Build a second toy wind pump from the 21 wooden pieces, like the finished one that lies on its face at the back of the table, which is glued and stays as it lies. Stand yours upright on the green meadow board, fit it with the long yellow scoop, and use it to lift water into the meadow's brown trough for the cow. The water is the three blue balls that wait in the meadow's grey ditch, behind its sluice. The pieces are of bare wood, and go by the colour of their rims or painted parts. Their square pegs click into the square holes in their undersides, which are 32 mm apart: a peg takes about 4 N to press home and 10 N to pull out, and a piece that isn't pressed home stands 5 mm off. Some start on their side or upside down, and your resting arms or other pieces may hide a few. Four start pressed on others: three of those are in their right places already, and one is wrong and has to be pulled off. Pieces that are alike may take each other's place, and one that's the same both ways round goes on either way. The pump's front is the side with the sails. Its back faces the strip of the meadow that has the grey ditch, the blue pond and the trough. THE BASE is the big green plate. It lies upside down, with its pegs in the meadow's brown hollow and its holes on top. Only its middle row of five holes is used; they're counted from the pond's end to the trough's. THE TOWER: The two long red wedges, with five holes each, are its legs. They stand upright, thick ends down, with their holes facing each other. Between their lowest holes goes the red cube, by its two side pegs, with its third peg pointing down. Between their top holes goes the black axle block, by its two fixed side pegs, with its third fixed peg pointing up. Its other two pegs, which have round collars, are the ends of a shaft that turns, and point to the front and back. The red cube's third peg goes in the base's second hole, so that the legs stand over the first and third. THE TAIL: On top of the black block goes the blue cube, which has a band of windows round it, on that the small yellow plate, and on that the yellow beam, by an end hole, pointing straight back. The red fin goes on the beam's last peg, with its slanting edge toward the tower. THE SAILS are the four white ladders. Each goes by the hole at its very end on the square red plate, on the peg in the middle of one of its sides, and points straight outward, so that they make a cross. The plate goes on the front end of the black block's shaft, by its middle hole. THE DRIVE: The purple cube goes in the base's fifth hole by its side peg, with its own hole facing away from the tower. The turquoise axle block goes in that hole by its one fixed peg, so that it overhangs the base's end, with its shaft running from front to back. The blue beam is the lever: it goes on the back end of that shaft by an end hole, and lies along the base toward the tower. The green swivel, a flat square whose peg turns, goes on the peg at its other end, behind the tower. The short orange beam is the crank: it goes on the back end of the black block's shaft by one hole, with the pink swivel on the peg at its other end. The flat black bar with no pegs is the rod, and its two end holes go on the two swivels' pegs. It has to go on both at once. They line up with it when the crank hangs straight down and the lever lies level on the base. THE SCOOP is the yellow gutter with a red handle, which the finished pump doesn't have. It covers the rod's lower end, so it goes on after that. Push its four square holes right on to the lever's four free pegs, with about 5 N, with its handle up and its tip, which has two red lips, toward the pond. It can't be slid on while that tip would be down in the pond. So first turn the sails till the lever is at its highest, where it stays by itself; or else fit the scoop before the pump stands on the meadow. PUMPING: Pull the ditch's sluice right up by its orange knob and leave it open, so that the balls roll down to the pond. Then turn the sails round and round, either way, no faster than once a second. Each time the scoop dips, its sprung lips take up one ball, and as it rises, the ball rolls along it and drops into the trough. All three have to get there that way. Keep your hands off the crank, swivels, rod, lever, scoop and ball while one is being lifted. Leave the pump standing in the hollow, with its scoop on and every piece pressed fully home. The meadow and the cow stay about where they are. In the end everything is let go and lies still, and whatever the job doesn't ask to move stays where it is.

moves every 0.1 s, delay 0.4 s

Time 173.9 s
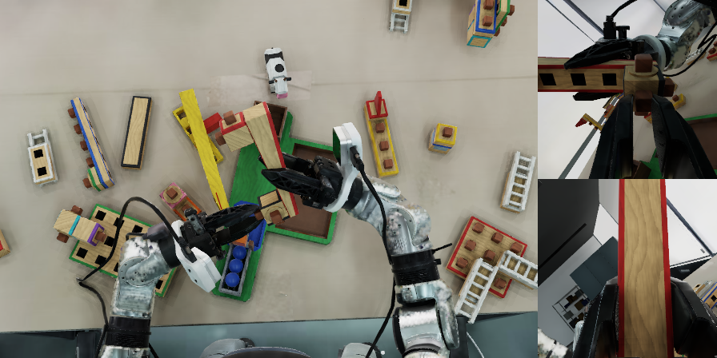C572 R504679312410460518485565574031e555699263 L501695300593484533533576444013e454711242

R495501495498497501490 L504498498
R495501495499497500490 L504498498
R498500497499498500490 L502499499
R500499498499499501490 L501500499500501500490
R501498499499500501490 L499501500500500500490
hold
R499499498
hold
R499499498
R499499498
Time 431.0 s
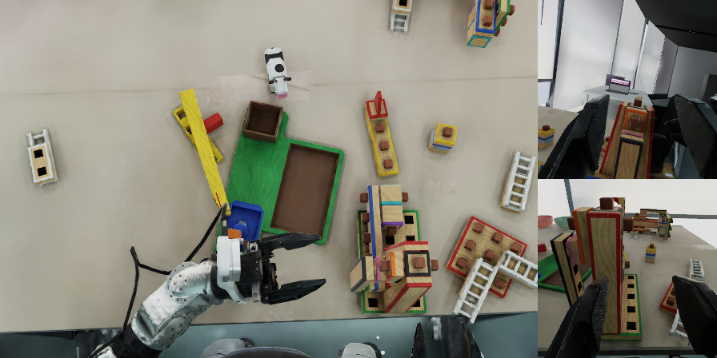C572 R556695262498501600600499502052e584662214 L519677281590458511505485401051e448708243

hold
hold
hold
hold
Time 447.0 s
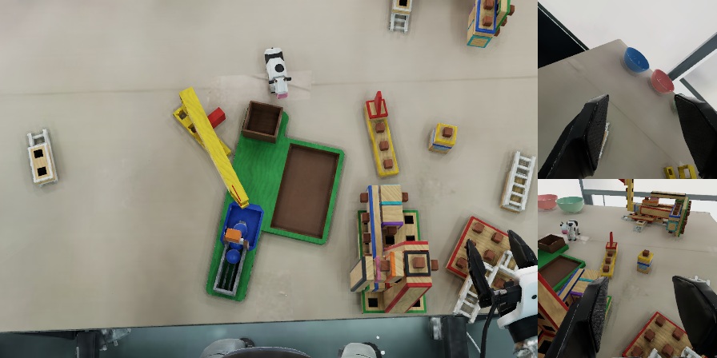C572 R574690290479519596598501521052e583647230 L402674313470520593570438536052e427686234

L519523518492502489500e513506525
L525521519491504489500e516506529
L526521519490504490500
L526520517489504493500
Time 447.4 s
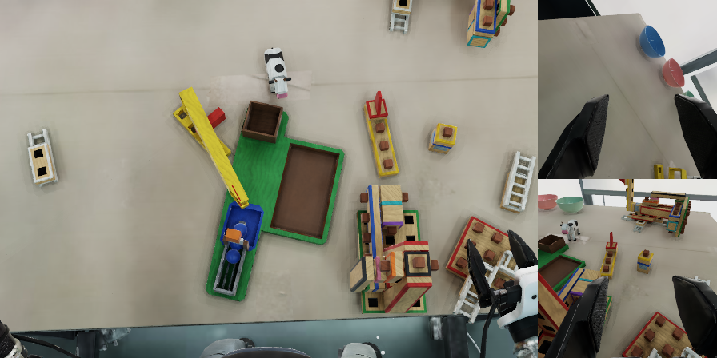C572 R574690290479519596598501521052e583647230 L403686320472537588552428547052e430690244

L532519518489506493500
L536518520489507492500
L539514518489508494500e521497528
L542512517489510495500e523496528
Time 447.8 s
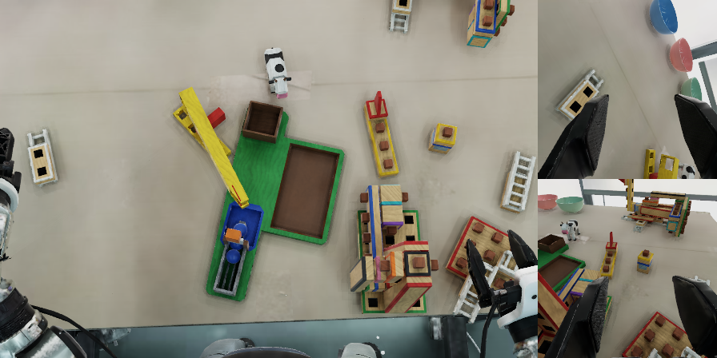C572 R574690290479519596598501521052e583647230 L410692326480548585542426552052e434691252

L540510514489510498500
L525505509493507500500
L531503509493508501500
L538501510492510501500
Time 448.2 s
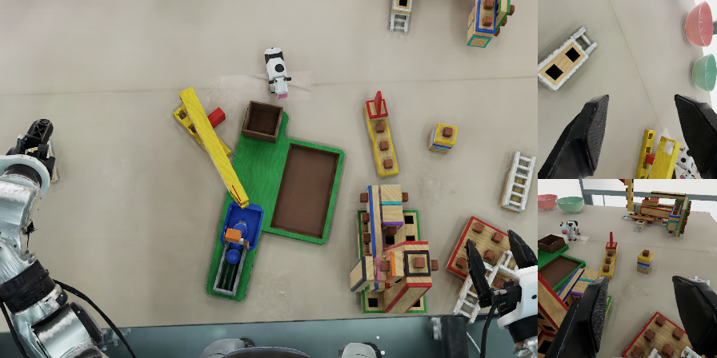C572 R574690290479519596598501521052e583647230 L421700332491561579537428559052e439691259

L545500512491512501500e523489521
L531499509494509501500e518491516
L530499506494509503500
L534497505493510504500
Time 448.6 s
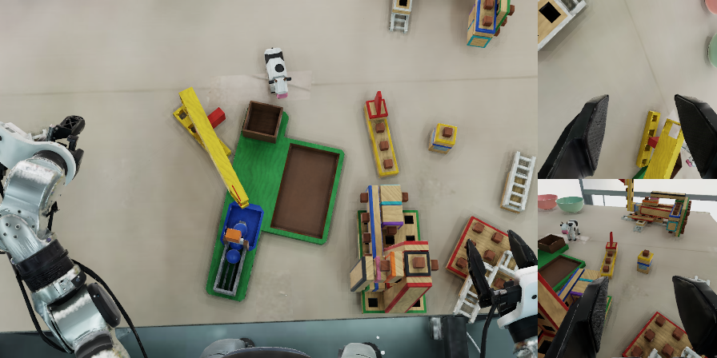C572 R574690290479519596598501521052e583647230 L433705335501571571540435564052e445689266

L544495507493513504500
L545493504492515507500
L544493501492515509500
L537492501493513508500
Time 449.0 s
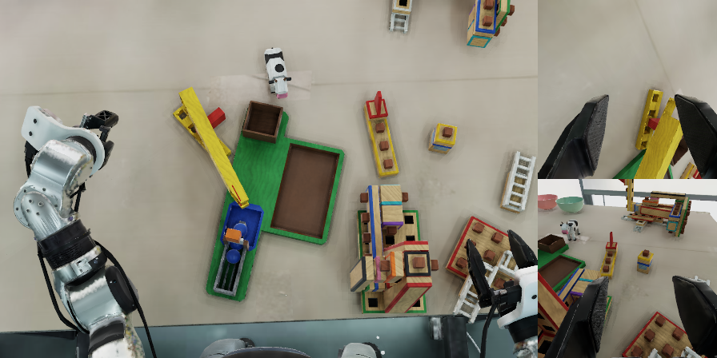C572 R574690290479519596598501521052e583647230 L444707337509578562546441567052e450687271

L536490499493513510500
L539489497492515513500
L531490498495512511500
L526490495495511513500
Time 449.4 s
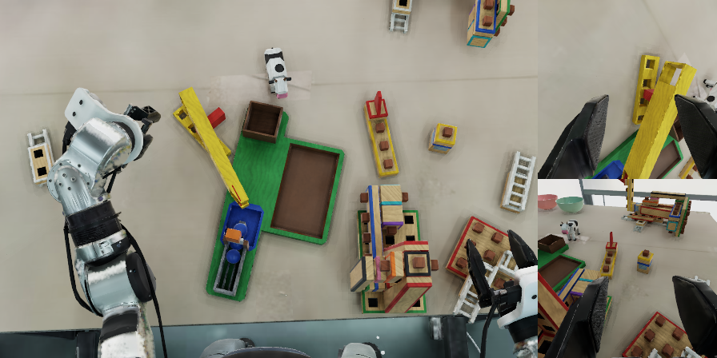C572 R574690290479519596598501521052e583647230 L459707338515585551558451565052e456682275

L529488493494513515500
L532486492493515518500
L518490495495510514500
L507493498499505508500
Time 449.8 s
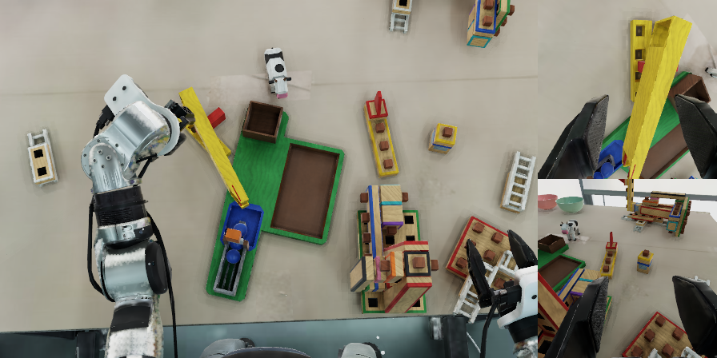C572 R574690290479519596598501521052e583647230 L469706337514590540570462561052e461678278

L502492502502502504500
L502489504504502503500
L502490504504502503500
L503489504504502503500
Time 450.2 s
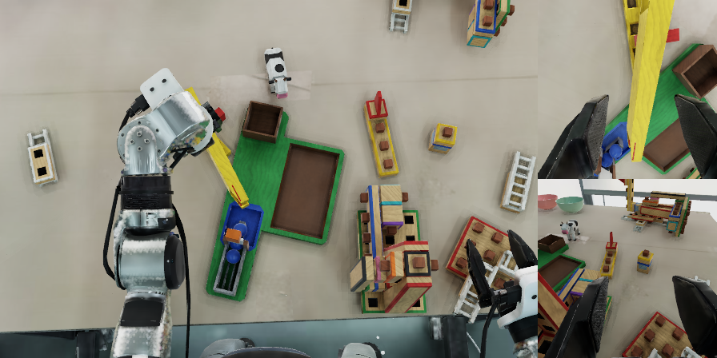C572 R574690290479519596598501521052e583647230 L478705333505596529582480554052e467671280

L503491503503501502500
L502494502
L502497501
L502498501
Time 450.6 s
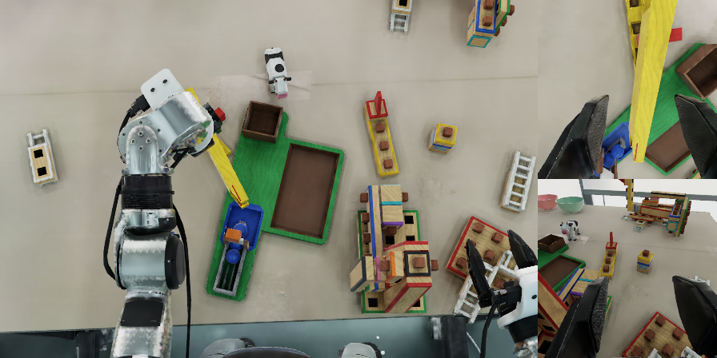C572 R574690290479519596598501521052e583647230 L478705333503596528583482553052e468670280

L501498501
hold
hold
hold
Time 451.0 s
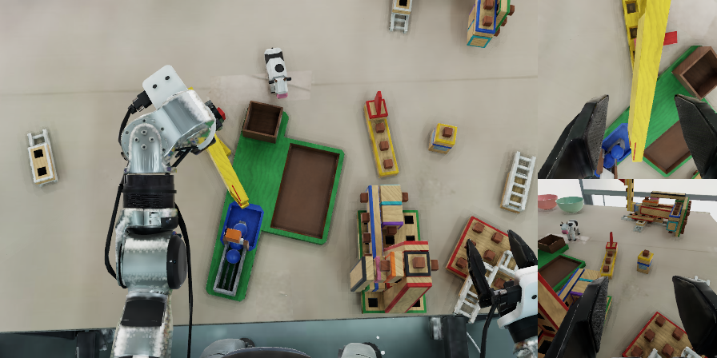C572 R574690290479519596598501521052e583647230 L478704334501595530583483552052e468670280

hold
hold
hold
hold
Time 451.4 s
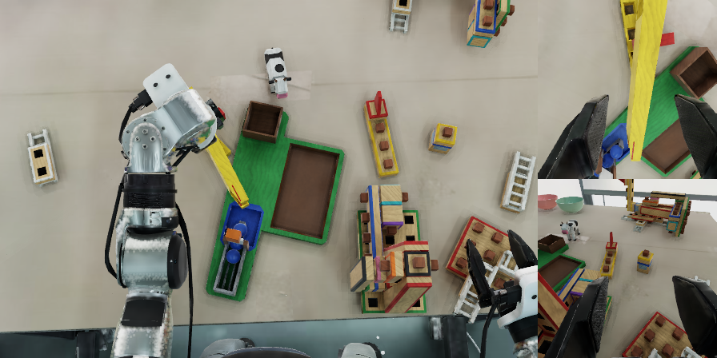C572 R574690290479519596598501521052e583647230 L478703334501595531584482552052e468669280

L505510497499503503493
L510521494497505506493
L513531493497506508500
L511533493497506509500
L507525496498504508500
L502521498499502505500
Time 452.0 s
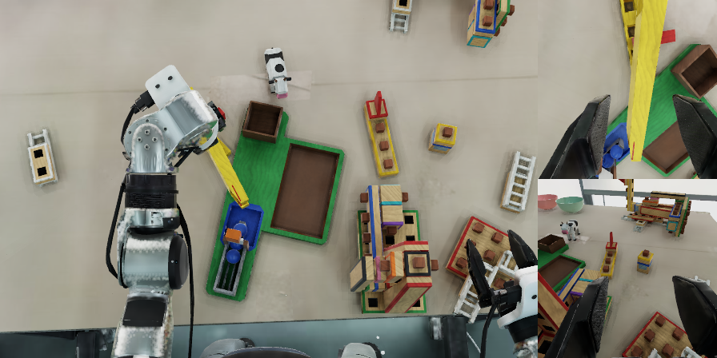C572 R574690290479519596598501521052e583647230 L480705333501596529585484551047e469670280

L499522498499501504500
L500520499
L499517499
L499515499
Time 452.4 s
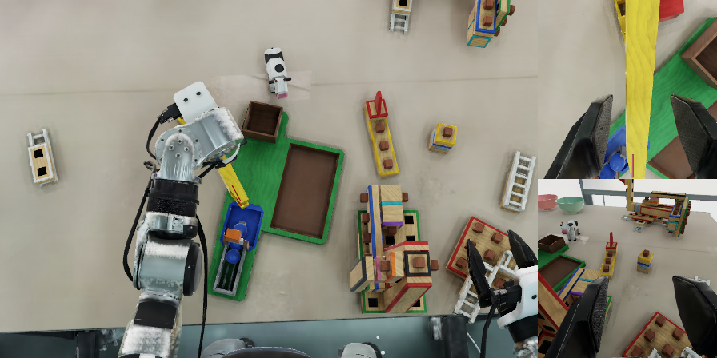C572 R574690290479519596598501521052e583647230 L484715331496596526589491545046e472675280

L499514499
L499513498
L498512498
L498511499
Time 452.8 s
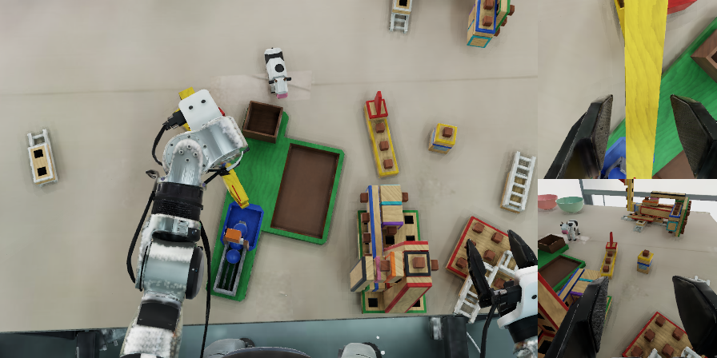C572 R574690290479519596598501521052e583647230 L485720331495596526589493545046e472676279

L499510500
L498508499
L499504500
hold
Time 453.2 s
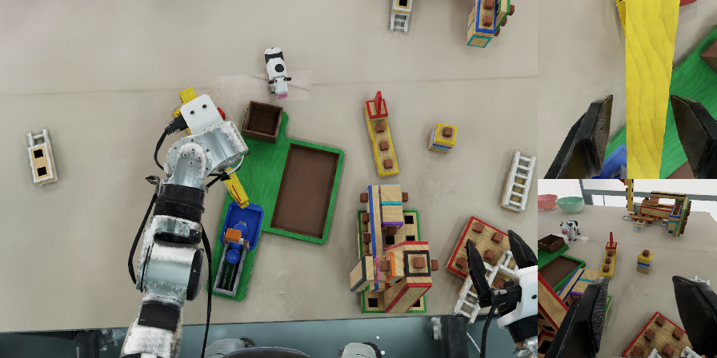C572 R574690290479519596598501521052e583647230 L485724331495596526589493545046e473677279

hold
hold
hold
hold
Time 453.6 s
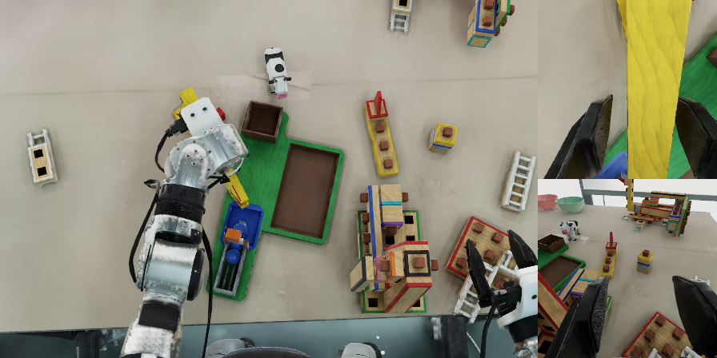C572 R574690290479519596598501521052e583647230 L484727331495597525589493545046e473677279

hold
hold
R500500500500500500480 L500499500500500500460
R500500500500500500480 L500500500500500500460
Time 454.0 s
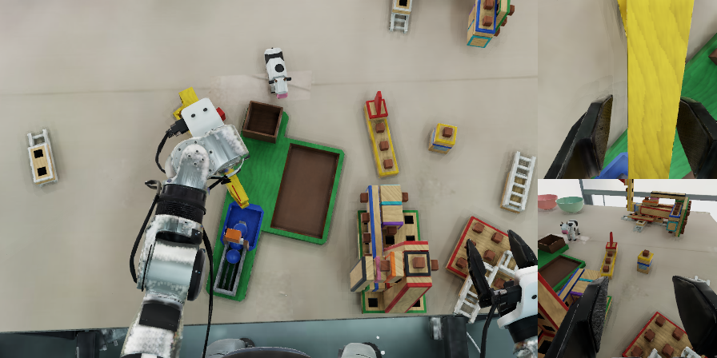C572 R574690290479519596598501521052e583647230 L484727331494597525589494545046e473677279

R500500500500500500489 L500500500500500500470
L500500500500500500480
L500500500500500500480
L500500500500500500480
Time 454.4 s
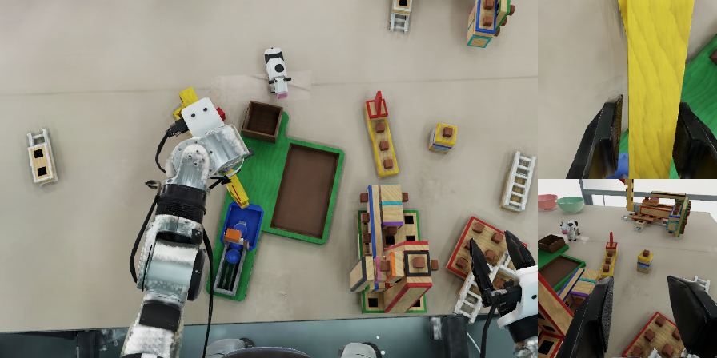C572 R574690290479519596598501521039e583647230 L484727331494596526589494545025e473677279

hold
R500499501500499499500 L498485501501500501490
R500498502 L497470503502500502490
R500498502 L500474504
R499497503499499499500 L493476509506499504490
R499497503499499498500 L486473515511499508490
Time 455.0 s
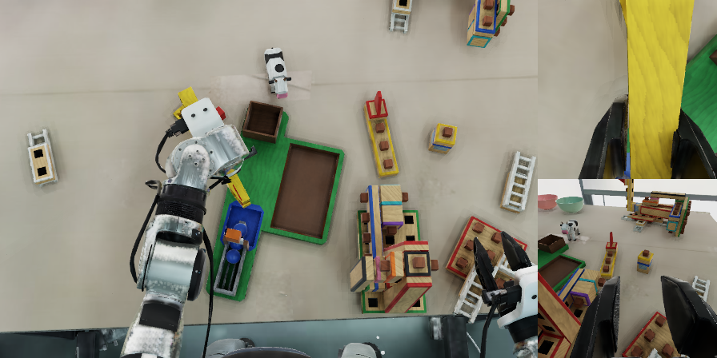C572 R574690290479519596598501521033e583647230 L484726331492596525589495545021e473677279

R499497503 L487476514511499508490
R498497503500498499500 L484478516512499510490
R497496504500498498500 L481478520514498512490
R497495505500498498500 L477475523517498515490
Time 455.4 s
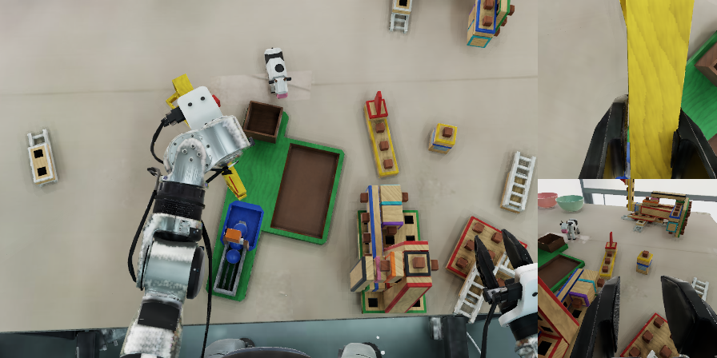C572 R574690290478520596598500522033e583647230 L483719332489595528589497545021e473676279

R497495505500497498500 L478472524518498516490
R497495505500497497500 L480471523519499516490
R497495505500498497500 L481470522518499516490
R498494505500498497500 L483467521519500516490
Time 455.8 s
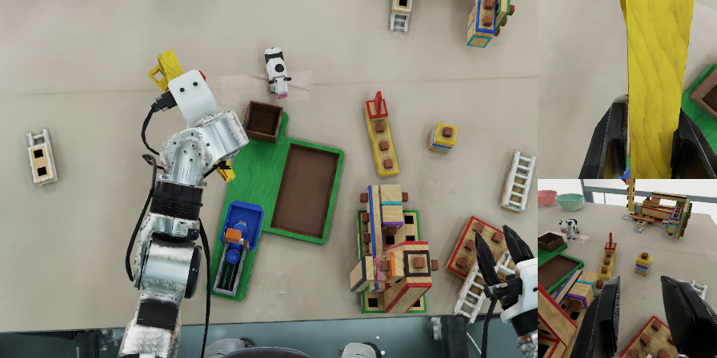C572 R574689291478521595597498523033e582645228 L477710339476587543589502545021e472675280

R497494506500497497500 L484467519518500516490
R497494506500497497500 L487463519519501516490
R497493507500497497500 L488463517518502516490
R497493507500497497500 L490459516518503516490
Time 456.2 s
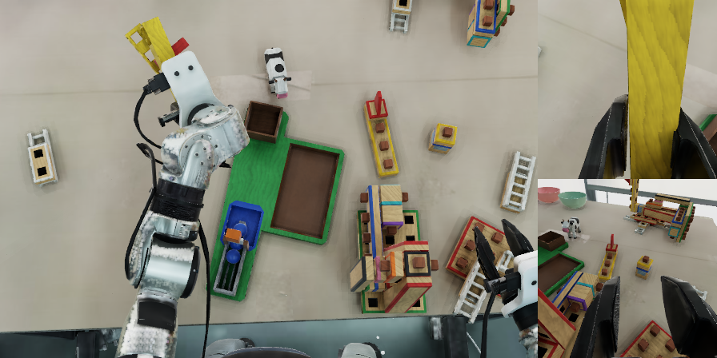C572 R573687293476522595597495525033e582644228 L470701347461570560588509546021e471674280

R496493507500497497500 L492457514518503516490
R497492507500497497500 L496457512518503516490
R497492507500497496500 L498457511518504517490
R497492508500497496500 L501456509517504517490
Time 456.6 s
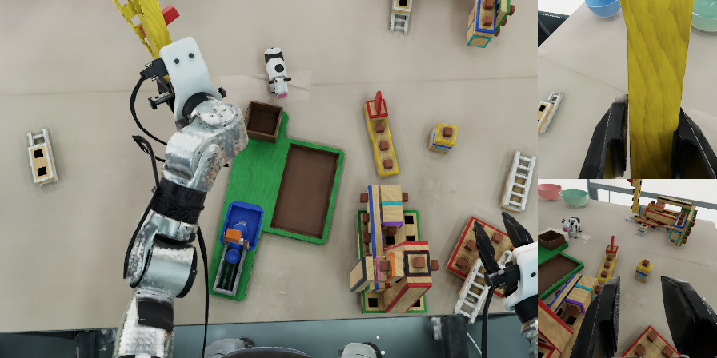C572 R572685295475523594596492528033e582644227 L466690353452547573587517547021e471674280

R497491508500497496500 L503456507517504517490
R498491508500497496500 L506457505516505517490
R498491508500497496500 L507458503516505517490
R498491508501497496500 L510457501516505518490
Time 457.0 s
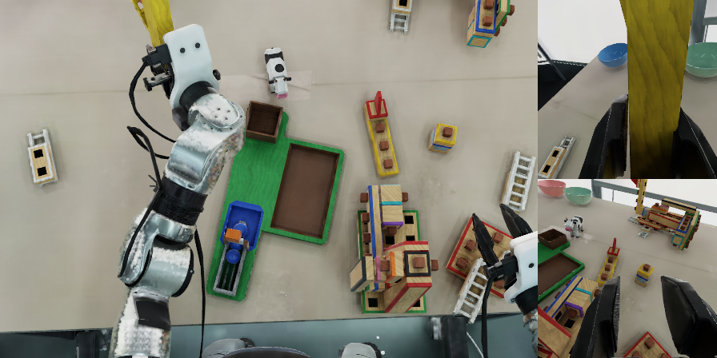C572 R571683297473525593594489531033e581643226 L465676357449522583585525546021e469673280

R499490508501498496500 L513458500516506518490
R499490508501497496500 L515459498515506518490
R498490509500497495500 L516460496514506518490
R498490509501497495500 L518462494514506518490
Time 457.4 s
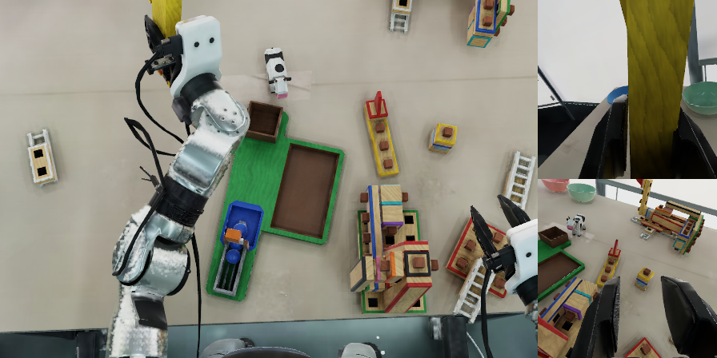C572 R571682299471527592593485534033e581642226 L467664359452500588583533545021e469671280

R497490509501497496500 L519464494514505518490
R498489509501497496500 L522466492513505519490
R497490509500497496500 L522468491512505519490
R497490509501497496500 L523472490511505519490
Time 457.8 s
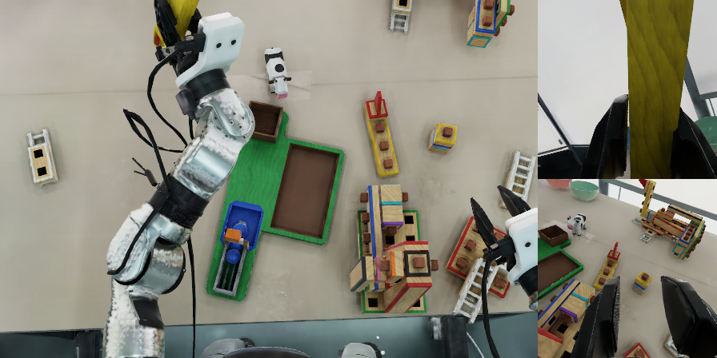C572 R570679301469529591591481537033e581642226 L474650359465473589577545544021e468669280

R497490509501497496500 L525474489512505519490e500498500
R497489509501497496500 L527476488512505520490e500499500
R498489509501497496500 L527477487511504520490
R498489509501497496500 L528481486510504520490
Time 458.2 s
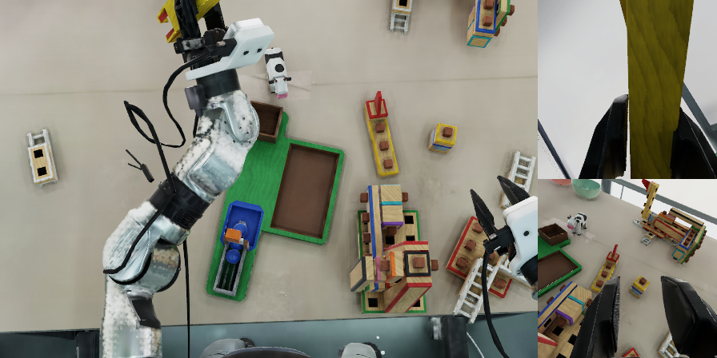C572 R569677303468531590589478540033e581642226 L482639357481454587569556545021e467667280

R498488509501497496500 L527481485510503519490
R497488509501497496500 L527485485510503520490
R497488509501497496500 L527488486510503520490
R497488509501497496500 L527491486509502520490
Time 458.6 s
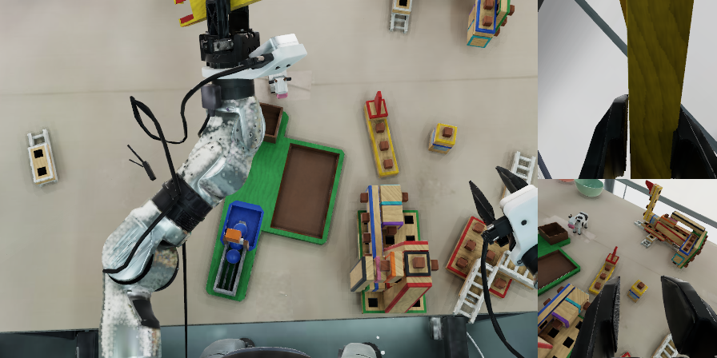C572 R569675306466533588587474543033e581642227 L493632354501442581557567548021e467666280

R498488509502497496500 L527492486509502520490
R498488509502497496500 L525495486509501520490
R498488509502497496500 L524498487509500520490
R498487508502498496500 L524501487509499520490
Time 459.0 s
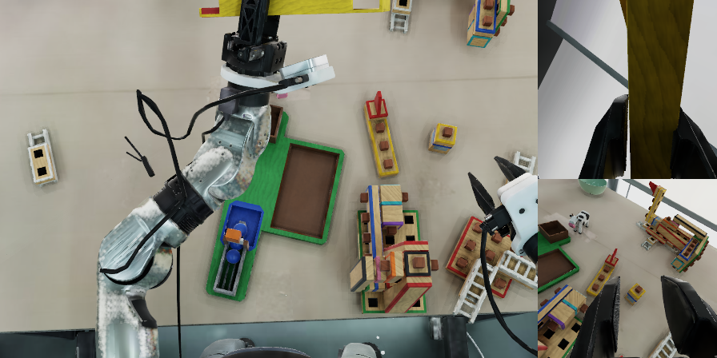C572 R568673308465535587584471546033e581643228 L505628348521436574541574552021e466663280

R498487508502498496500 L524502487509499519490
R498487508502498496500 L522504488509498519490
R498488508502497497500 L520505489509498519490
R498488508502498497500 L519506490509497519490
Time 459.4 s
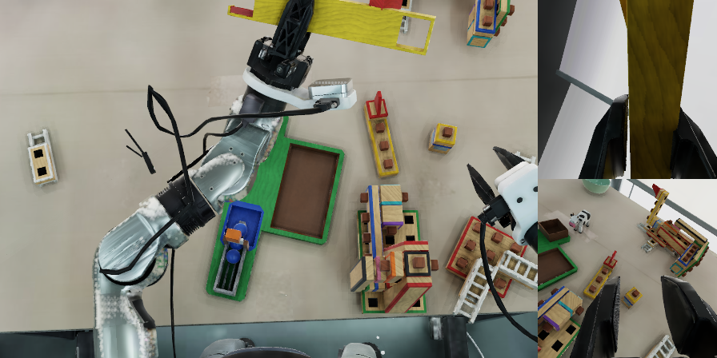C572 R567671310463537585581468549033e582644230 L516628343542438566523578559021e466660280

R498488508502498497500 L518507491509496519490
R498487508502498497500 L516508493509495519490
R499487508502498497500 L515509493509495519490
R498487507502498497500 L514511494510495518490
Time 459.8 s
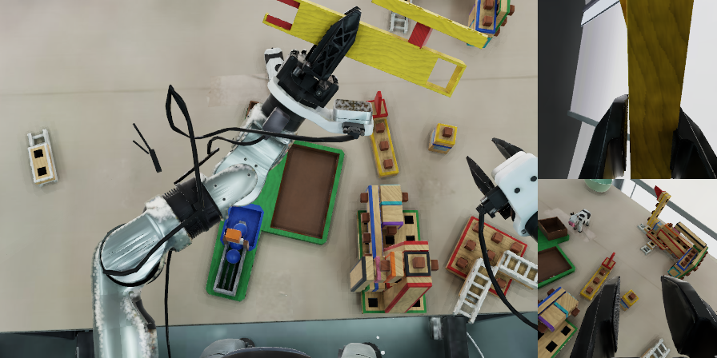C572 R566670312463538584579465551033e582645232 L527631338559445560503575566021e467658279

R498488507502498497500 L513512495510495518490e502498499
R498488507502498497500 L511512496511494518490
R498488507502498498500 L510511496512494517490
R499488507502499498500 L509512497511493517490
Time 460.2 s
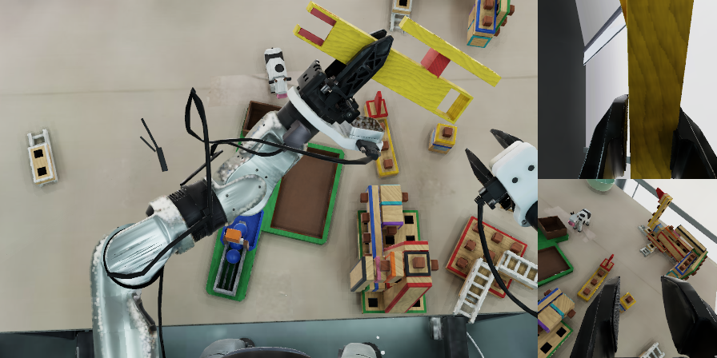C572 R566668314462540583576463553033e582646234 L535637334570457557482567572021e468654279

R499489507503499498500 L507510498511493515490
R499490505503499498500 L503503500508495509490
R498491505503499499500 L502502501507496507490
R498491505 L501500502506496506490
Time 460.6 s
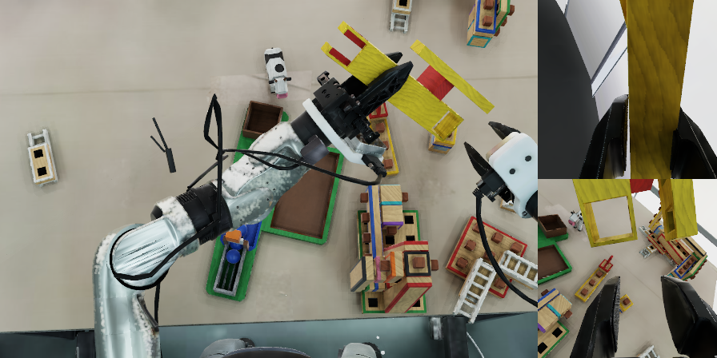C572 R565667316461542582574461555033e582647236 L540643332577469556465553577021e469653279

R497491505 L502499501506496506490
R498491504 L500497501505496504490
R498491504 L500496502505497503490
R498492505 L501496502505497502490
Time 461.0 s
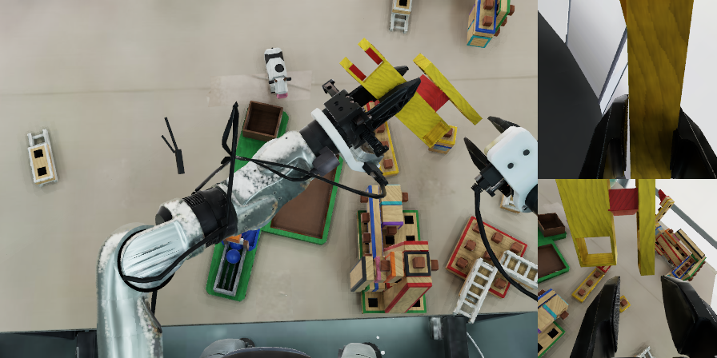C572 R565666317461543582573460555033e582648237 L543650330579479557452537580021e471651278

R497492505 L501495502506497503490
R498492505 L500494503506496502490
R498491504 L498491503504497500490
R499491503 L498490503503498498490
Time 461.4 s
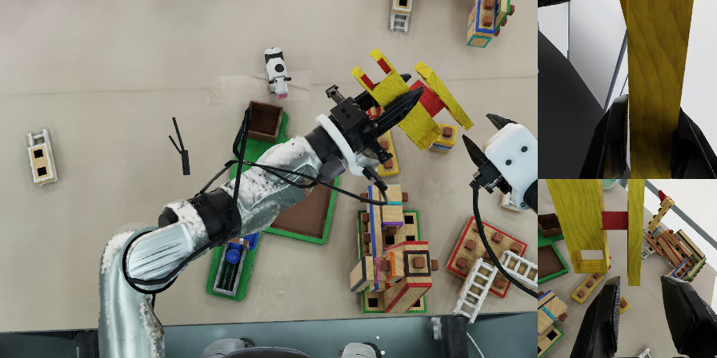C572 R565666318461543582573460556033e582648238 L545653330580485558448529580021e472650278

R499491502 L497488503502499497490
R499491502 L497488504502498497490
R499491502 L497488504502498496490
R498492502 L496488504502498496490
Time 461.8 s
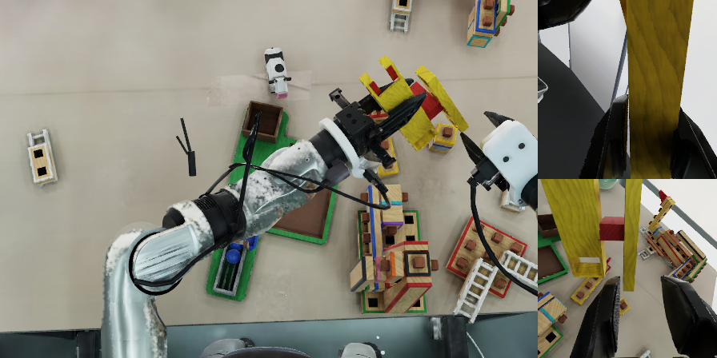C572 R564667319461543582573460556033e582649239 L546655329580488559444523580021e473649277

R499495501 L497489503502499496490
R499498500 L498494503
L498497502
hold
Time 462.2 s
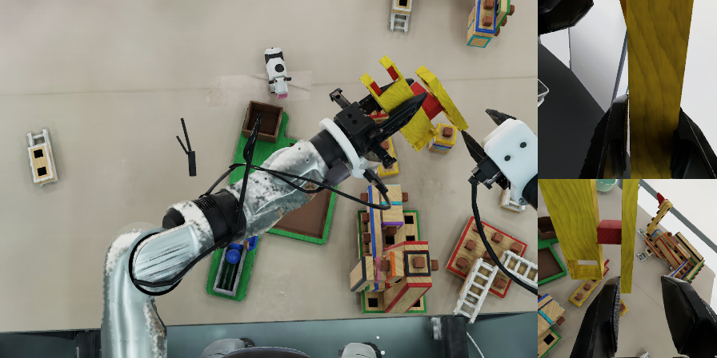C572 R564666319461542582573459555033e582649239 L546654329580488559444523580021e473649277

hold
hold
hold
hold
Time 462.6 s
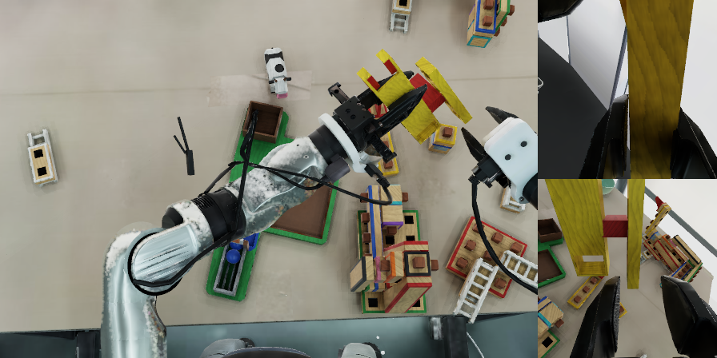C572 R564665319461541583573458555033e582649240 L545651330579484560444523580021e473649277

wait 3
R497506507498500499500
R495510513
R496511515497501498500
R499507511498502498500
R499505509
R499505508
R498504508
